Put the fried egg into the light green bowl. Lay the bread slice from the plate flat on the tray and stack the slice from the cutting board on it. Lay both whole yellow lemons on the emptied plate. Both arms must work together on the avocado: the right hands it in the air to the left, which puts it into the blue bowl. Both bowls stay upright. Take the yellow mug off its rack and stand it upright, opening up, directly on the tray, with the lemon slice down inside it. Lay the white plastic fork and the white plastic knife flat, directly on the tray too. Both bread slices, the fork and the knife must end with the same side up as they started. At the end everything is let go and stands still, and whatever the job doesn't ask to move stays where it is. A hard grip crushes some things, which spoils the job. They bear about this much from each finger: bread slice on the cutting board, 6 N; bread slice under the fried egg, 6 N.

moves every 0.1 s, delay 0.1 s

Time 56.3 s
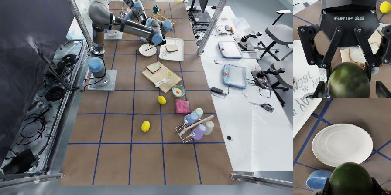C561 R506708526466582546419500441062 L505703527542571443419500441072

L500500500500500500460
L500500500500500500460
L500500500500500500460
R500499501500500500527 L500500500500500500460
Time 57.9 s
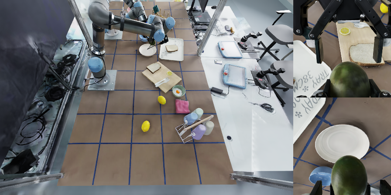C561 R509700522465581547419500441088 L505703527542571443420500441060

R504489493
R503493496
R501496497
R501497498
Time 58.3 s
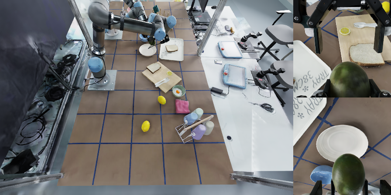C561 R510697520465581547419500441088 L505703527542571443420500441060

R501498498
R501498498
R501498499
R501498499
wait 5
L499501510501496501490
L495505538502486503490
L487511578504472506490
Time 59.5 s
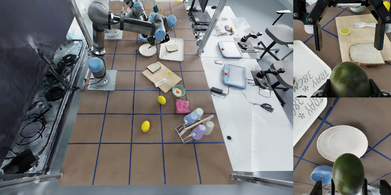C561 R511696520466582546419500441088 L505704528542571443420500440060

L473520618505457509490
L475517604505462508490
L461525624505453509490
L446532634505447509490
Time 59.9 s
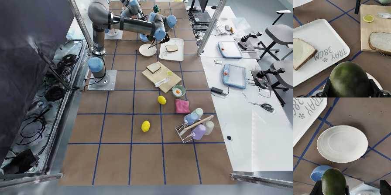C561 R511696520466582546419500441088 L501707549551576459440498420060

L453527608504457507490
L443532611504453506490
L441532600503456505490
L447529583503462504490
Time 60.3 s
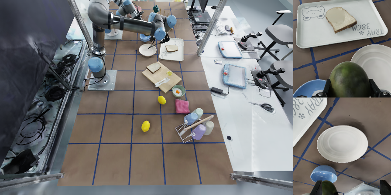C561 R511696520466582546419500441088 L489714577557580483475498403060

L460522559502473502490
L475514536501483501490
L486508519501491501490
L493504509500496500490
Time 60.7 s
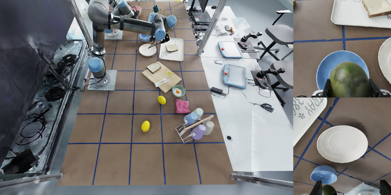C561 R511696520466582546419500441088 L479719593558582500500500400060

L497502504
L498501502
hold
hold
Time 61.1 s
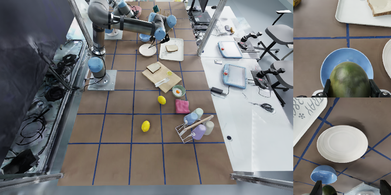C561 R511696520466582546419500441088 L478720595557582501502500400060

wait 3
L500506500
L501512500
L502518500
L502519500
L505520500
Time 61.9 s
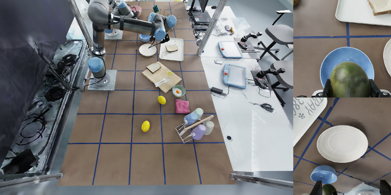C561 R511696520466582546419500441088 L478722595558582501502500400060

L507520500
L509519500
L510519500
L510518500
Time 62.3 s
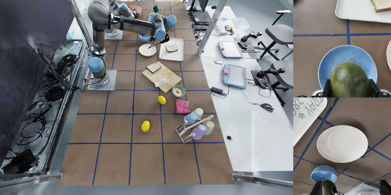C561 R511696520466582546419500441088 L479726595558582501502500400060

L510516500
L508513500
L507512500
L507511500
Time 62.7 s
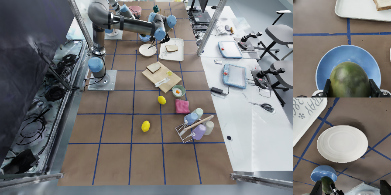C561 R511696520466582546419500441088 L481731595557582501502500400060

L507510500
L507509500
L507508500
L506508500
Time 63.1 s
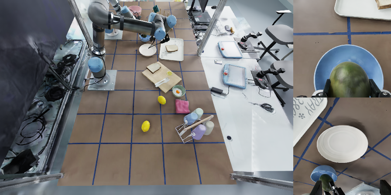C561 R511696520466582546419500441088 L483733595557582501502500400060

L506507500
L505507500
L505506500
L505505500
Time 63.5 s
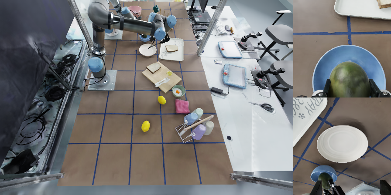C561 R511696520466582546419500441088 L484735595557582501502500400060

L504504500
L504504500
L504504500
L504504500
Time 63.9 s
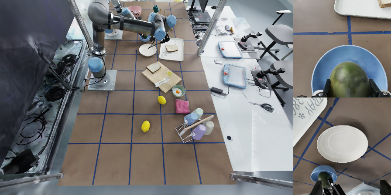C561 R511696520466582546419500441088 L484736595557582501502500400060

L504503500
L503503500
L503503500
L503503499
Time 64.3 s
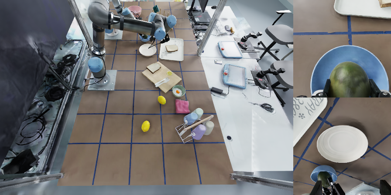C561 R511696520466582546419500441088 L485737595557582501502500400060

L503503499
L504503500
L504503500
L503503500
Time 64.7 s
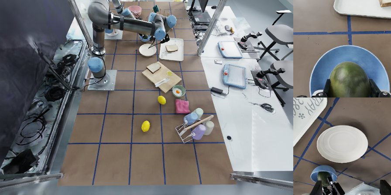C561 R511696520466582546419500441088 L485738595557582501502500400060

L503502500
L502501500
hold
hold
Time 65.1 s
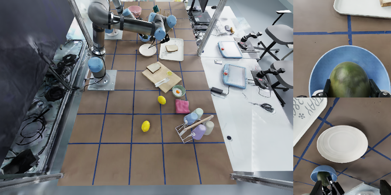C561 R511696520466582546419500441088 L486739595557582501502500400060

hold
L501499500500500500519
L501498500500500500519
L501493500500500500519
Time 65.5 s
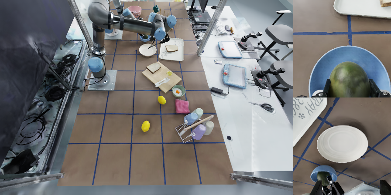C561 R511696520466582546419500441088 L486739595557582501502500400060

L500487500500500500519
L500481500500500500519
L500478500500500500505
L500476500
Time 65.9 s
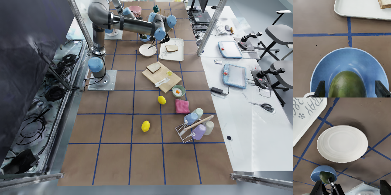C561 R511696520466582546419500441088 L486736595557582501502500400078

L500475500
L500476500
L500482500
L500488500
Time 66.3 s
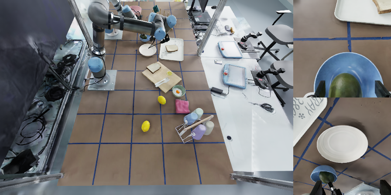C561 R511696520466582546419500441088 L486731595557582501502500400078

L500493500
L500496500
L500498500
hold
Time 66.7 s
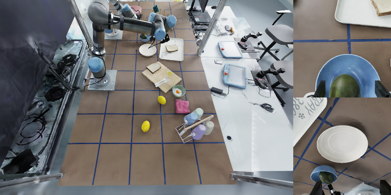C561 R511696520466582546419500441088 L486728595557582501502500400078

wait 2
L503499501
L511499505502499502500
L523499511504499504500
L537499518507498506500
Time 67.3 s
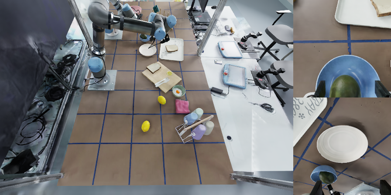C561 R511696520466582546419500441088 L487728596557582501502500400078

L551499525509498509500
L564498532511498512500
L575497539513498514500
L583496545515499516500
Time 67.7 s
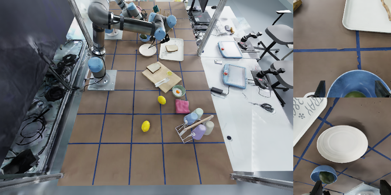C561 R511696520466582546419500441088 L498728601551585508504507400078

L588495550517499518500
L591493554518499520500
L591492556519500521500
L589490557519501522500
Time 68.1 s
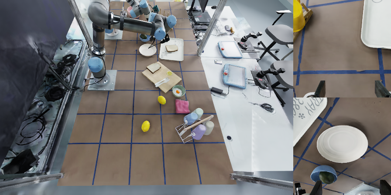C561 R511696520466582546419500441088 L519726613538590520503521402078

L586489557519501523500
L580488556518502523500
L574487554517502523500
L566487550516503522500
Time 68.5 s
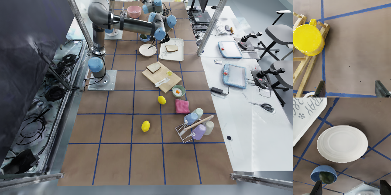C561 R511696520466582546419500441088 L540724627522592534497536407078

L558488546515503520500
L549489541513503518500
L541490535511503516500
L532492528509503513500
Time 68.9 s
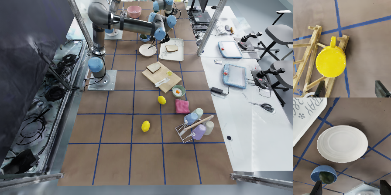C561 R511696520466582546419500441088 L554720638507589545488546412078

L522494520507502510500
L514497513504501506500
L508499508502501504500
L504500504
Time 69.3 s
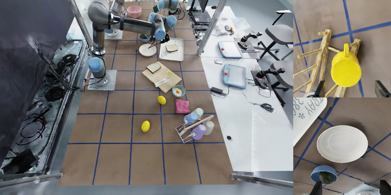C561 R511696520466582546419500441088 L560718643500586550482550415078

L502501503
L501501502
L500502501
hold
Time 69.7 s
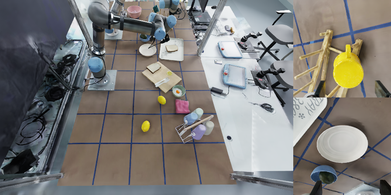C561 R511696520466582546419500441088 L561718644499586551481550415078

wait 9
R504502494499501499500
R515508476498503498500
R532516448496507496500
R549526412494511494500
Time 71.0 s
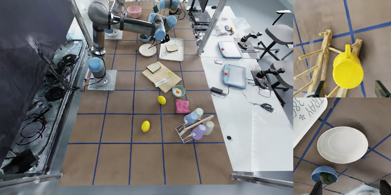C561 R512696518467582546419500441088 L561719644499586551481549415078

R563536373491516492500
R552531391492513493500
R555537361490517492500
R538528394492513495500
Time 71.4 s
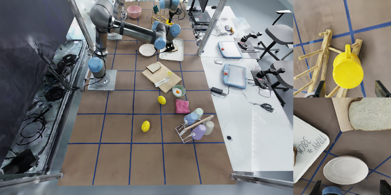C561 R524702498475586545414502449088 L561719644499586551481549415078

R539534358490517494500
R527526389492513495500
R525534347488517495500
R516527380491513496500
